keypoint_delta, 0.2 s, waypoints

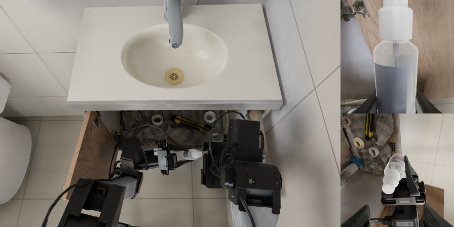R 91 615 144, -25 90 35, -7 34 -94, 51. L 54 739 189, 99 8 14, 12 25 -96, 31. Camera 981, 0 91 41, 100 0 0

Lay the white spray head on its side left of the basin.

R494529518503516482481496470 L490527492499500511501504489
